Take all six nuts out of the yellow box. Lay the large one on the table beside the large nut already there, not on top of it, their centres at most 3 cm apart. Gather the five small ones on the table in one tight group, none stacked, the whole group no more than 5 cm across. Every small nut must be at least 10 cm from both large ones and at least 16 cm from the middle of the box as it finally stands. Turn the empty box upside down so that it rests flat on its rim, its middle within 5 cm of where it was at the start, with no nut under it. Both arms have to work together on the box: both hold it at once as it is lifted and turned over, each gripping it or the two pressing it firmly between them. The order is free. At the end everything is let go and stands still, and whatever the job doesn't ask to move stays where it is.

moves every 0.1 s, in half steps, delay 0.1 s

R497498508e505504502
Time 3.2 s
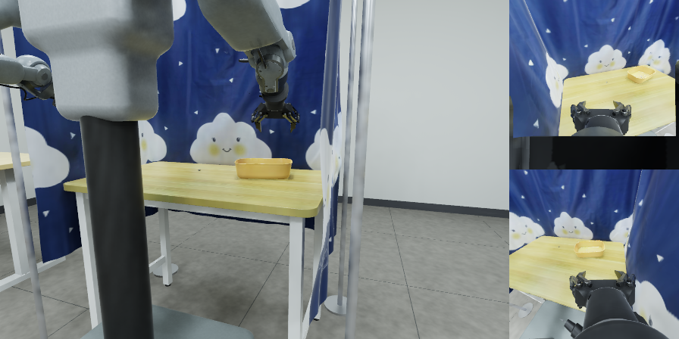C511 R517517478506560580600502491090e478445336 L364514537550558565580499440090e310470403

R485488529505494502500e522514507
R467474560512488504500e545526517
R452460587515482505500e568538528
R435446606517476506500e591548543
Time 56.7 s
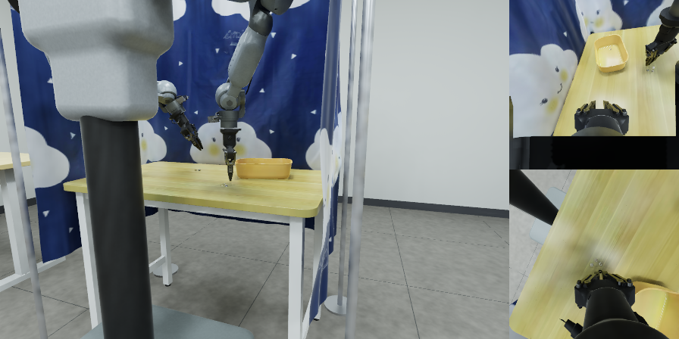C511 R477566526499600498483502599010e517415487 L440542591554584506484517403026e335466528

R496512501
R496512501
R497508503
R500502504
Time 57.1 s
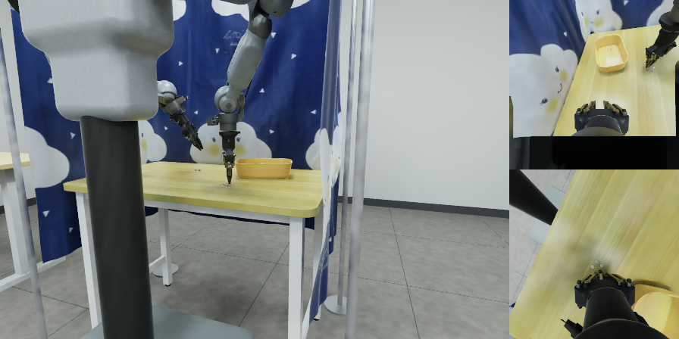C511 R477568525499600498484502599010e516417488 L440542591554584506484517403026e335466528

R500498506
R500498506
R500498506
R500498506
R500500506
R500500504
hold
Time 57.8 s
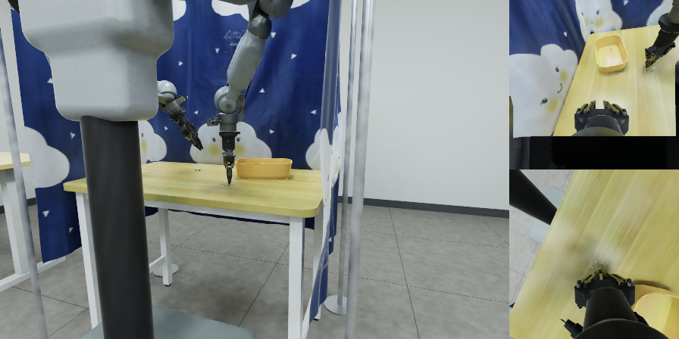C511 R477568526499600498484502599010e516417488 L440542591554584506484517403026e335466528

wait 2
R500498500500500500514
R500498500500500500512
R506474504500500500509
R514452508
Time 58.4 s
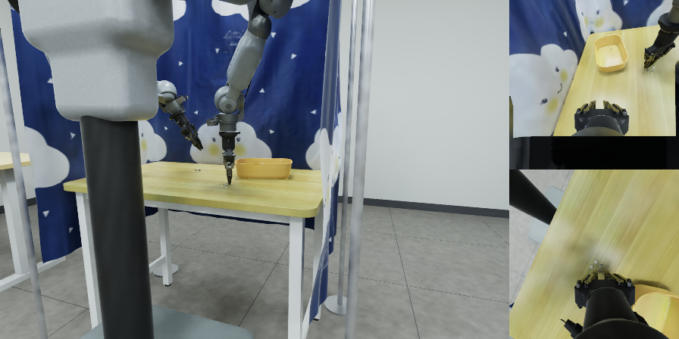C511 R477567526499600498483502599020e516416488 L440542591554584506484517403026e335466528

R536436527
R554432540
R565446548
R565460546
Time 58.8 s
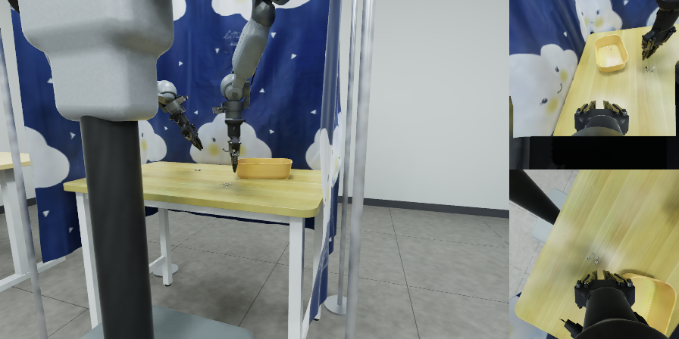C511 R483556532499600498483502598020e518408485 L440542591554584506484517403026e335466528

R560468539
R562474541
R566480544
R565484542
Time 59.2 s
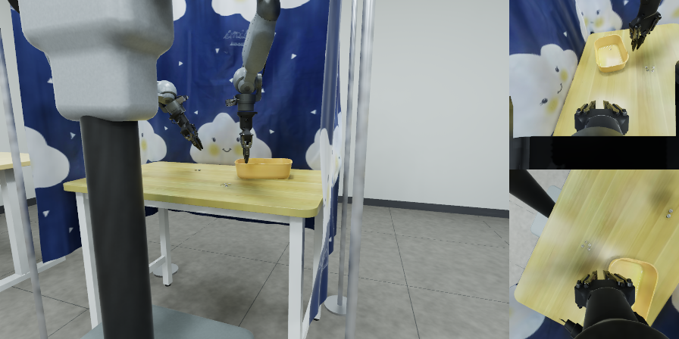C511 R494550540499600498483502598020e520405483 L440542591554584506484517403026e335466528

R565492542e494502507
R566500539e493510509
R565502535
R562512534
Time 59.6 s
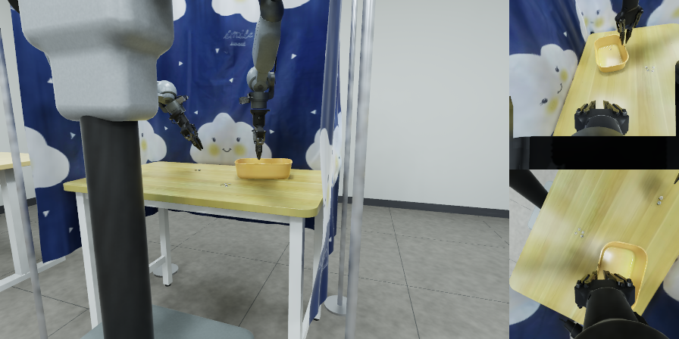C511 R506548549499600499483501599020e519407484 L440542591554584506484517403026e335466528

R562522534
R552522525
R549532522
R547540523
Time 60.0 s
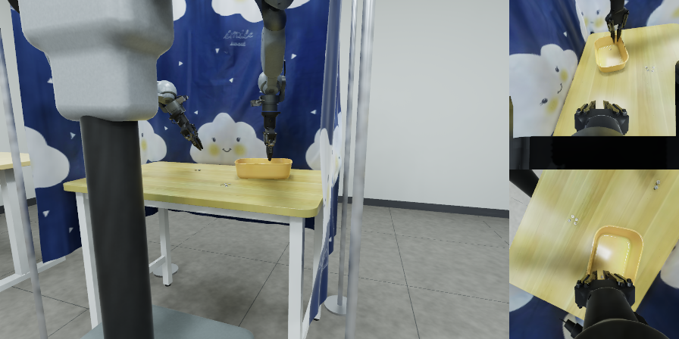C511 R517551556499600499483501599020e518413486 L440542591554584506484517403026e335466528

R532532511
R521534505
R519536506
R518534502
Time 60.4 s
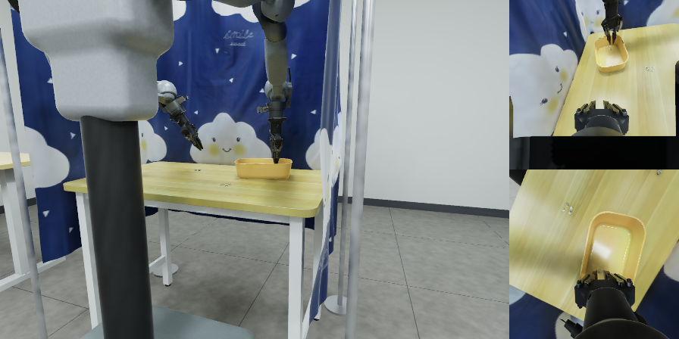C511 R524557559499600499484501599020e517421488 L440542591554584506484517403026e335466528

R511530500
R506526500
R506524500
R504518500
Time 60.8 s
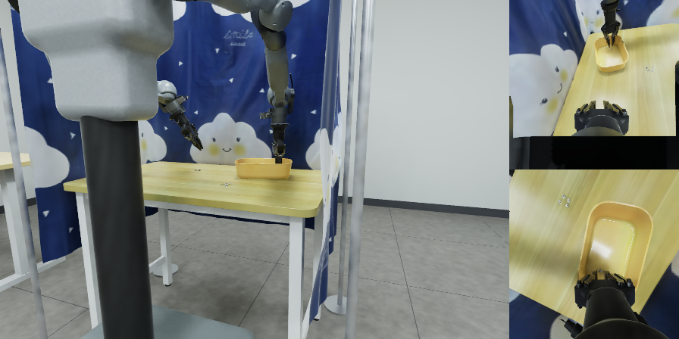C511 R526563559499600498484502599020e516427489 L440542591554584506484517403026e335466528

R502514499
R502514499
R502514499
R502514499
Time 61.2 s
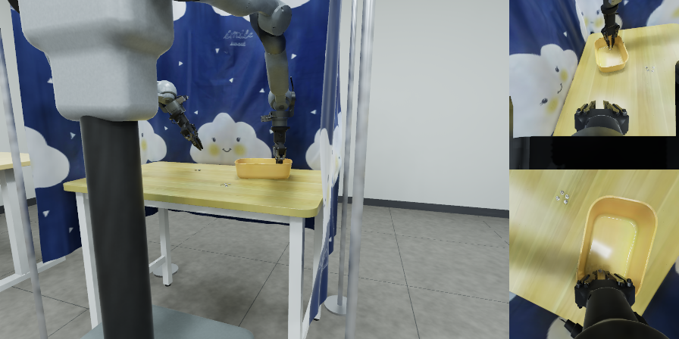C511 R527566559499600498484502599020e515429489 L440542591554584506484517403026e335466528

R502512499
R499508498
R499504498
hold
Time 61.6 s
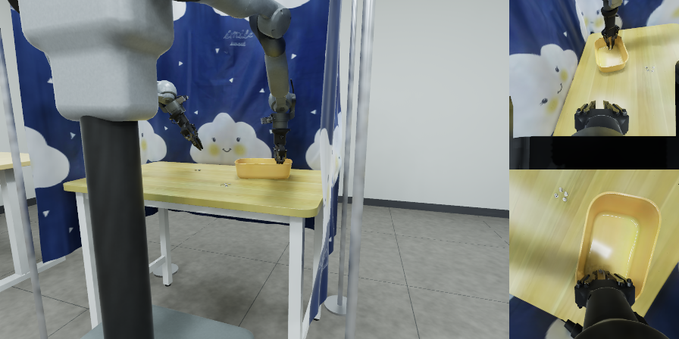C511 R527568559499600498484502599020e514431490 L440542591554584506484517403026e335466528

hold
R499502498500498500479
R499502498500498500479
R499502498500500500488
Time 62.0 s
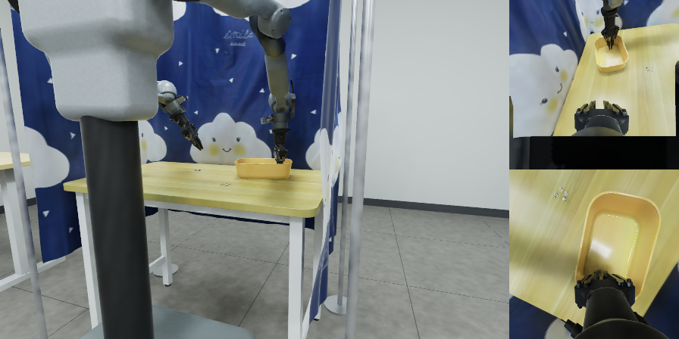C511 R527568560500600499483501599011e514431490 L440542591554584506484517403026e335466528

R499500498500500500491
R499500498500500500491
R499500498500500500491
R497476499
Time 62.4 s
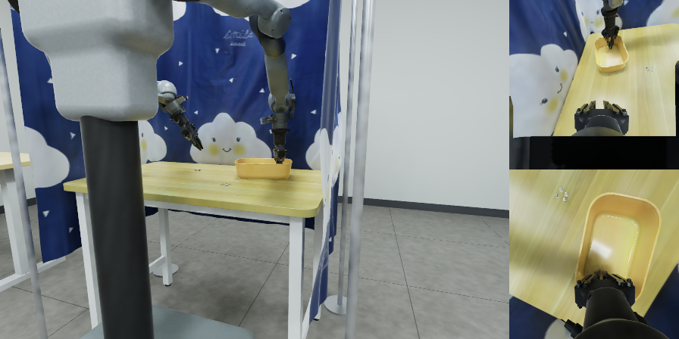C511 R527568559499600499483501599010e515430490 L440542591554584506484517403026e335466528

R491450499
R476424492
R461412483
R451430472
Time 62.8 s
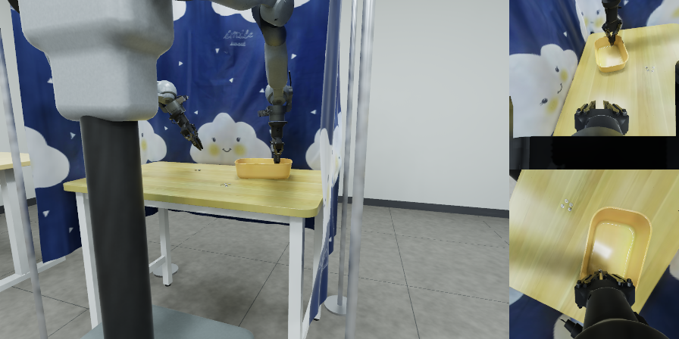C511 R523558557500600498483502599010e517421488 L440542591554584506484517403026e335466528

R449450468
R449464462
R446478459
R443488457
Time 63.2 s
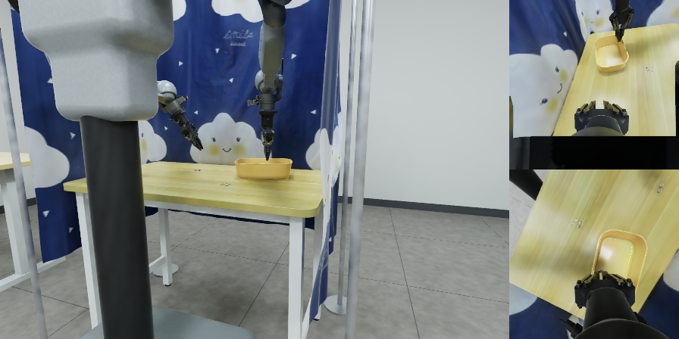C511 R513549551500600499483501599010e519409484 L440542591554584506484517403026e335466528

R441494452
R444502455
R444508455
R444512453e491486504
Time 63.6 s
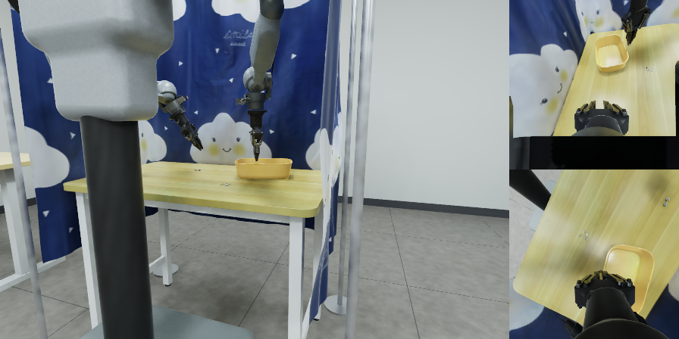C511 R500550540500600499483501599010e520404482 L440542591554584506484517403026e335466528

R442516455e488492509
R447522456
R455520461
R453526460
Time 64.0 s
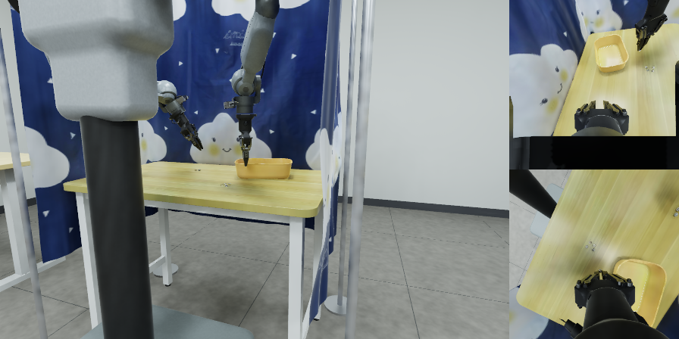C511 R491553533500600499484501599010e519403483 L440542591554584506484517403026e335466528

R451530461
R461524470
R469524475
R474524482
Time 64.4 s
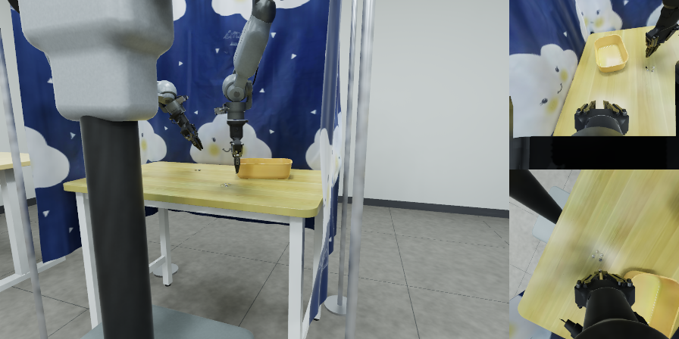C511 R484558526500600499483501599010e518406485 L440542591554584506484517403026e335466528

R473522478
R479520484
R483520489
R486518490
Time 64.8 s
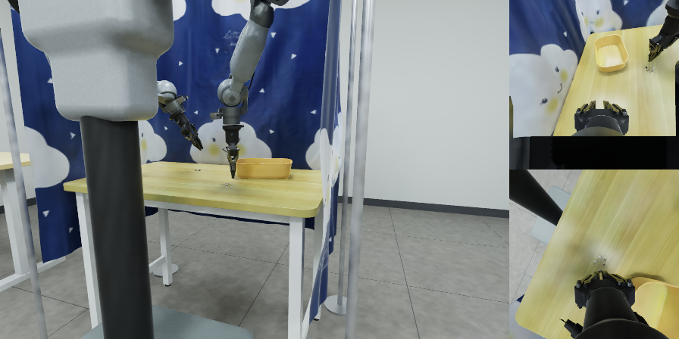C511 R480563523500600499483501599010e517409486 L440542591554584506484517403026e335466528

R486514492
R490512497
R493512498
R496510500
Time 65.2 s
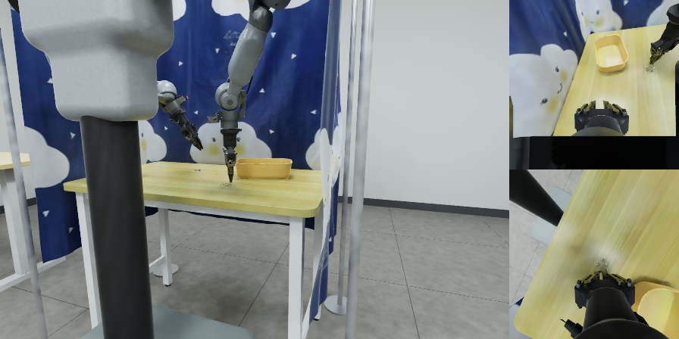C511 R478566521499600498483502599010e516412487 L440542591554584506484517403026e335466528

R496510501
R497512503
R497508503
R500502504
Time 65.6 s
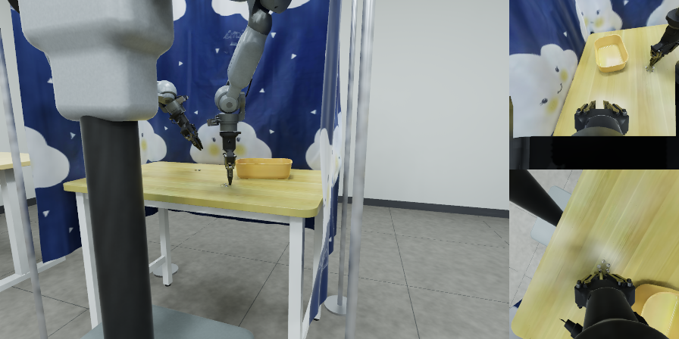C511 R478568520499600498483502599010e516414488 L440542591554584506484517403026e335466528

R500498504
R500498504
R500498504
R500498504
R500498504
R500498504
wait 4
R500500500500500500514 L500500500500500500526
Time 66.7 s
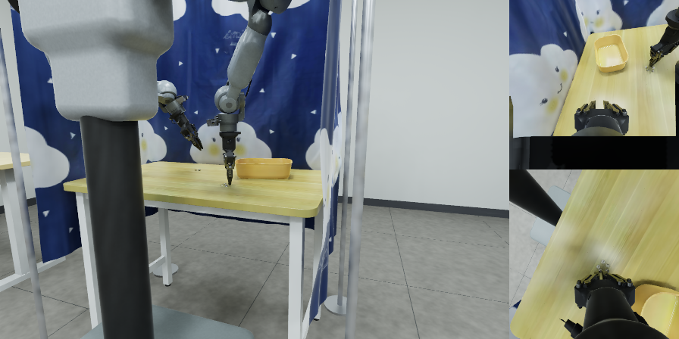C511 R478568521499600499483501599010e516414488 L440542591554584506484517403026e335466528

R500498500500500500508 L500500500500500500526
R510474503500500500505 L507502491504502494517
R517450506 L514504482508504488500
R535444514 L518508470508506488500
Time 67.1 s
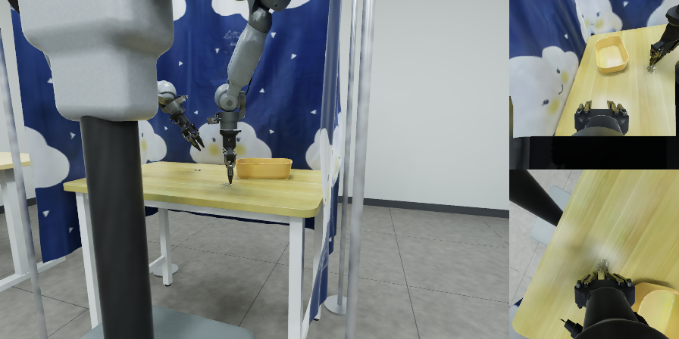C511 R478565522499600499483501599018e517411487 L441542590556582508484520403051e334467527

R552452519 L520506469508506488500
R558458519 L522504473510506486500
R563464525500504500500 L520508473510504486500
R566470528501508502500 L519508471508504486500
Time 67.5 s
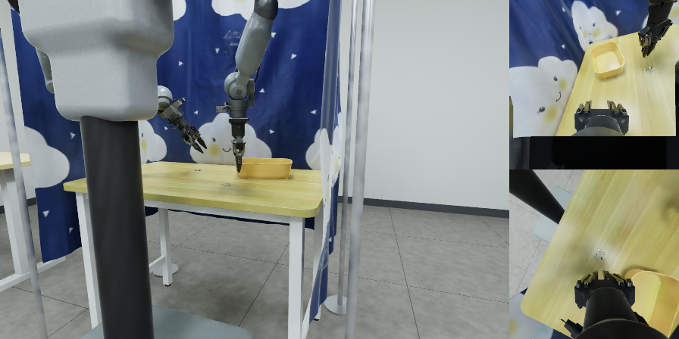C511 R487555525499600498483502598018e520404482 L445543586564576512483529406051e329470523

R571474531503508501500 L521506471508506486500
R547484516 L513504482505504492500
R545488517503510501500 L513506482506504493500
R555486522501514504500 L519502482511504489500
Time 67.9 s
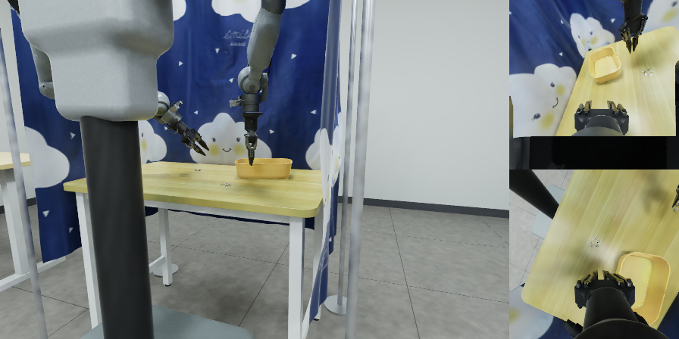C511 R498551531498600500487500599018e523401478 L449544581570570514483535408051e326473519

R571484529504516505500 L520508473510504488500
R548490518503510503500 L512508481505504492500
R547494516501512504500 L513506484505504492500
R554494524502514506500 L520504486510504488500
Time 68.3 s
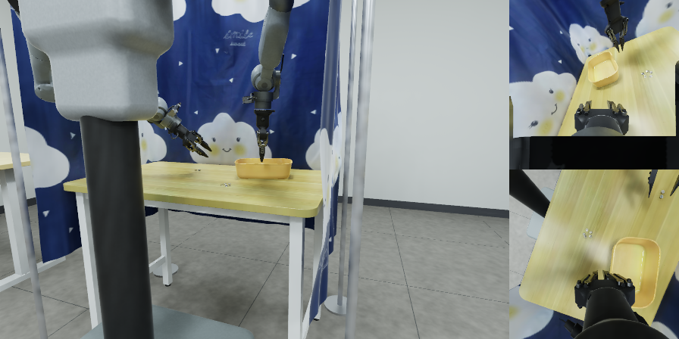C511 R508548535495600502495498600018e526401474 L452545578576563516483542411051e325476516

R570492533504516505500e510508492 L521512475508504488500
R545496517501510504500e503504497 L512508481503502492500
R548500518501510502500 L517506483505504492500
R552502525501514504500 L525506482510506488500
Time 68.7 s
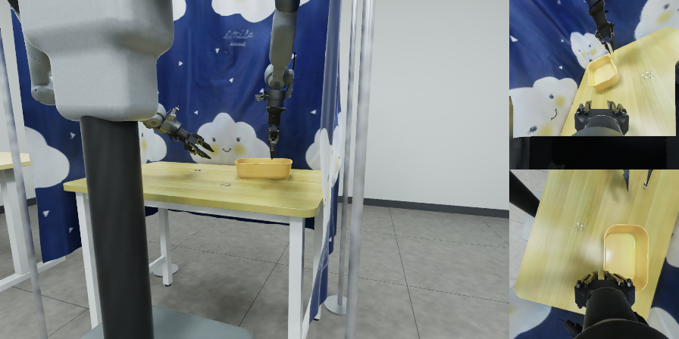C511 R518546541493600504503496600018e528403473 L455546575581556518485549414051e324478514

R568500534503516503500 L526514477510506488500
R542502520503510503500 L513514482504502494500
R540506521503510503500 L514512486504502494500e509520484
R547510529502512506500 L525508486508504488500e513526482
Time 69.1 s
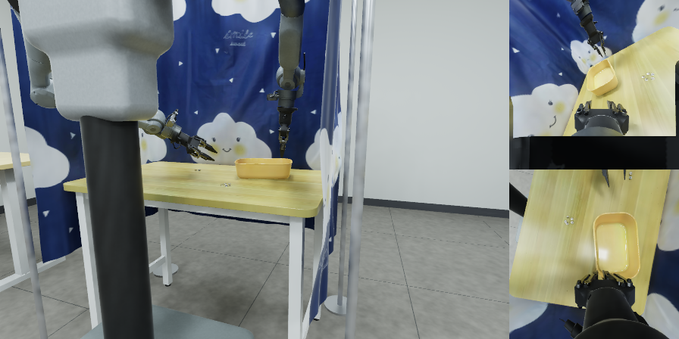C511 R529546547491599507512494599018e529407473 L460547572585549518486555418051e325481511

R558510534501514504500 L526512484508504486500
R555516537504514505500 L522512490508504488500
R550522543504514505500 L524512491508504488500
R538520526501510504500 L520514490505504492500
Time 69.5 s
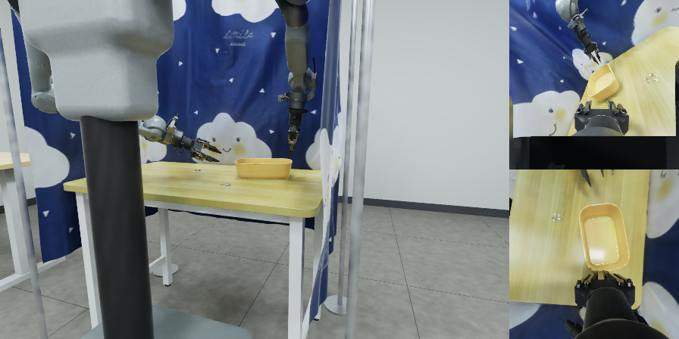C511 R541548556488599511523492597018e529415476 L466548570591538519490563423051e328485509

R524528525501508502500 L517514494504502494500
R518534525501510504500 L516510498506502493500
R514532520501508504500 L517510494504504494500
R508532510501506502500 L512512498503502497500
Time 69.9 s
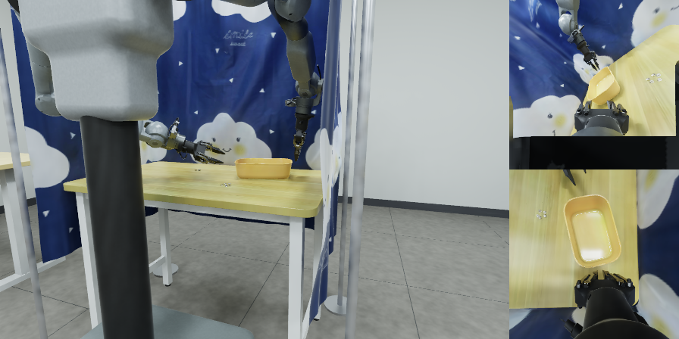C511 R545552560487598513529491595018e527423479 L469549569593533518491566425051e331487508

R501530508 L511508500503500497500
R496528506501504502500 L510506498
R498520505 L507506497501502497500
R499518503501504502500 L507504497
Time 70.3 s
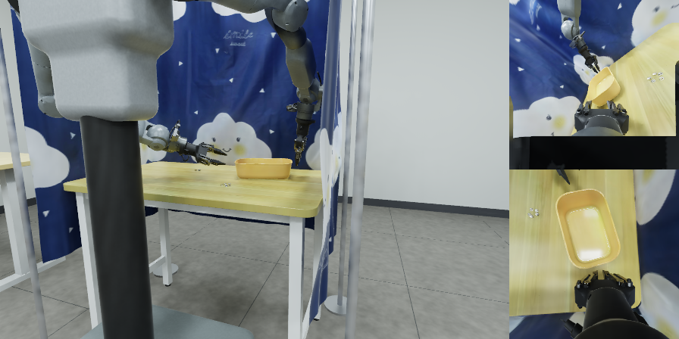C511 R546557562487598514532491594018e525429480 L471550569593531518492567427051e333489508

R496516501 L506506498
R496516500 L506504498
R497514499501502502500 L506502500
R497514499 L506502500
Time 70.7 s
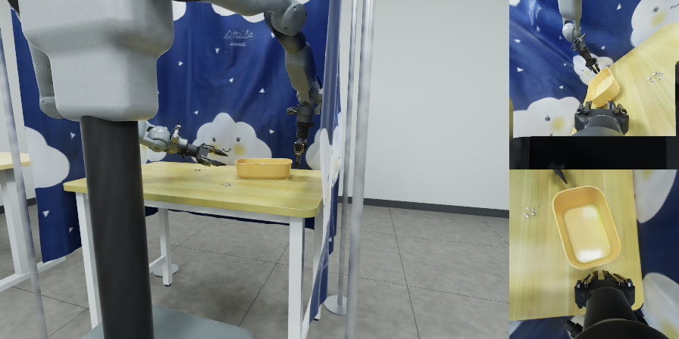C511 R546560563486598515534491594018e525432481 L472551569594530518492567427051e335489508

R497512499 L506500500
R498508501 L504500499
R496504501
hold
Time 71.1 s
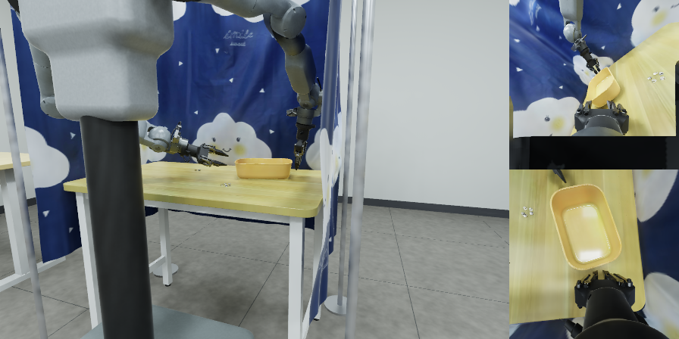C511 R546561563486598515534491593018e524433481 L472551569594530518492568427051e335489508

hold
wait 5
R497500499500502500482 L519506504
R497500499500502500482 L536512505
R493498498500500500490 L541512506
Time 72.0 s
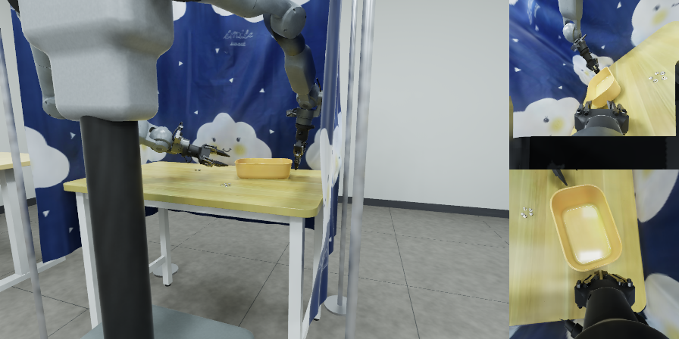C511 R545562563486598515534491593005e524433481 L475552569594530518492568427051e337490509

R492498501 L533512507
R483500500 L526510507
R477500500 L524510506
R472500500 L519506504
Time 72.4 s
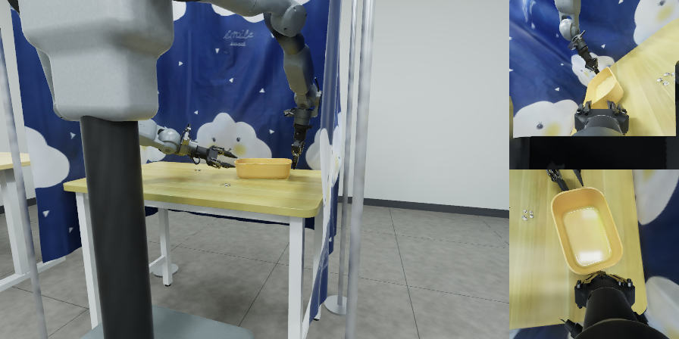C511 R543562563486598515535490593000e525432481 L482554570594530518492568427051e345491510

R461500500 L521500499
R449478502498498511500 L509490495498502490500
R435456503497494520500 L494484489497504482500
R428448512501494521500 L487478488495504481500
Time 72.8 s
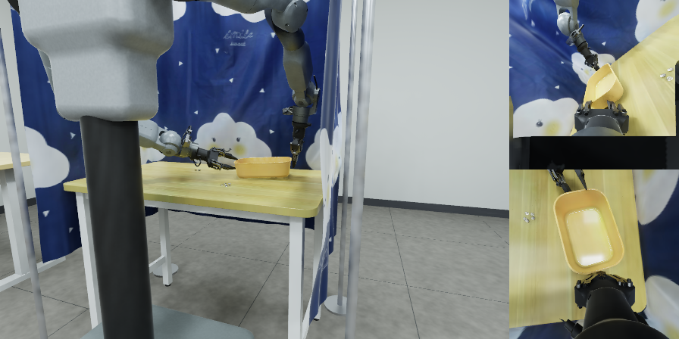C511 R539557562483598514535493593000e525428480 L481555571595527518494568427052e346492510

R437454513503496518500 L488474492492502486500
R448468505499496515500 L494474496496502489500
R457474506499496513500 L499472492494504489500
R455476506501496513500 L497476493490504491500
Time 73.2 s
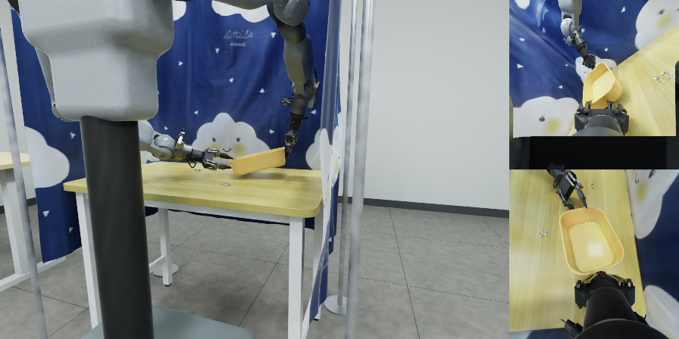C511 R533550564476596514534495594000e526425479 L477554570596522515497564423052e343492508

R456478508501496513500 L499474496491504493500
R460484502500496511500 L503478497493502494500
R465490503501496508500 L506474498495502491500e500504494
R465490503499496509500 L504474494495502491500
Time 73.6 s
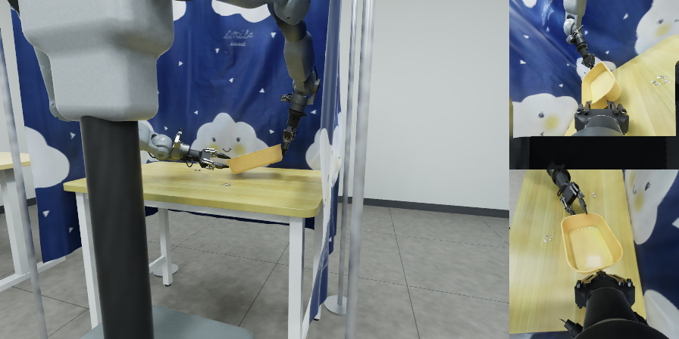C511 R530547565472595514533496594000e527424479 L475553570597521513497560420052e342492508

R464492501499498509500 L503478497495500491500
R465492503500498506500 L506476493495502491500
R464492501498496507500 L505476496495502493500
R464494501498496507500 L506478498497500493500
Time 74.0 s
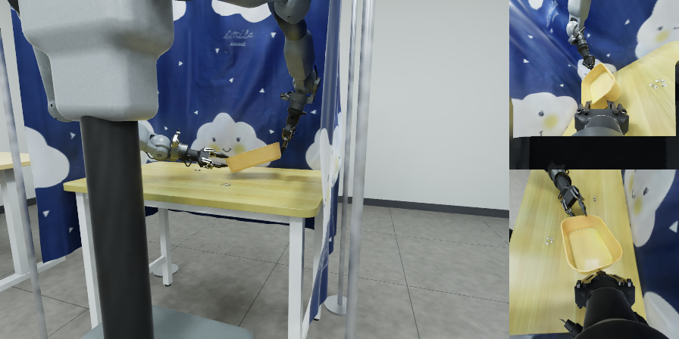C511 R529545565470594514533497594000e527423479 L473552569597520511498557418052e341492507

R468498501500498506500 L510478498498500494500
R470500501500498506500 L512480498
R472500500500498504500 L512478498
R474500499 L515476499502500493500
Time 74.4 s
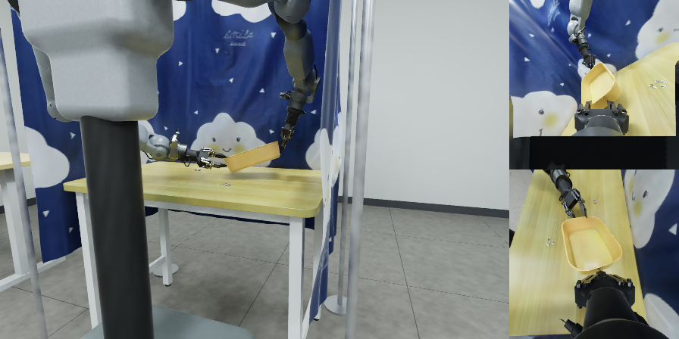C511 R528545565469594514533497594000e527423479 L473552569597520511498556417052e340492507

R474500499 L515476499502500493500
R473502497498496505500 L514478497
R473504497498496505500 L514478497
R474502499 L514480497
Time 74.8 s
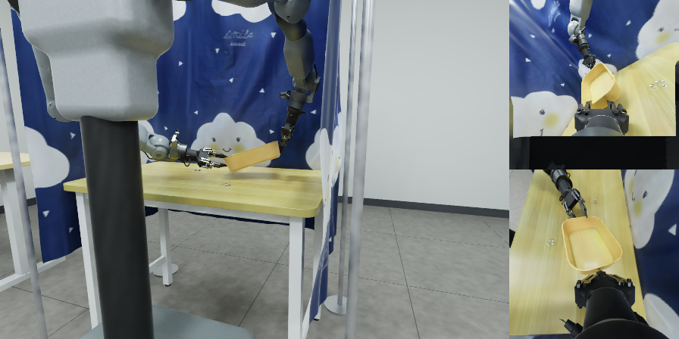C511 R528544565469594514533497594000e527423479 L473552569597519512499556417052e340492507

R474502499 L514480497
R474502499 L514480497
R474500499 L514480497
R472500500 L514480497
R472502500 L514480497
R474502499 L514480497
R474500499 L514480497
R453484501500496511500 L494468489485500489500
R434468501499494520500 L475456484472500483500
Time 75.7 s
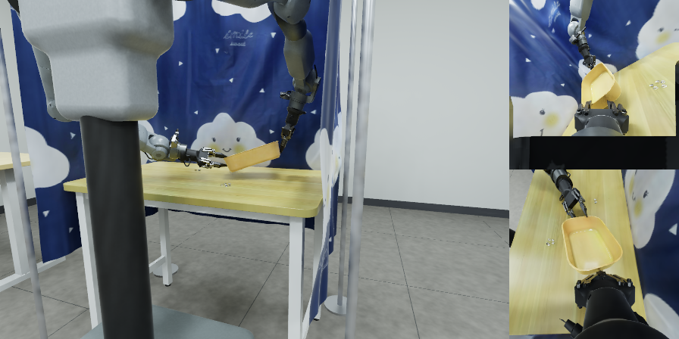C511 R527544565468594513532497595000e527423479 L472552569598518511499554416052e339492507

R426464502500492522500 L466452483468500482500
R433470504501492519500 L472450483466500483500
R440478499499494515500 L479454484465502486500
R444484498499494513500 L482458487465502486500
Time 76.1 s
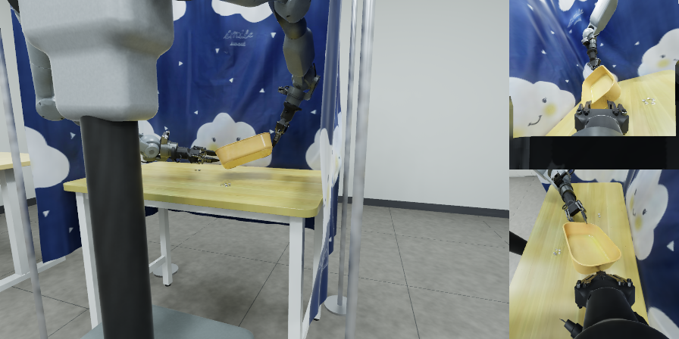C511 R519538566458590513529500596000e527422479 L464547565599513508503531405052e333491504

R447490495498494511500 L486460490465502486500e492508484
R448492494498494511500 L486464492463502486500e495510482
R452496492498494511500 L489464498463500486500
R452498492498494511500 L491470499465500487500
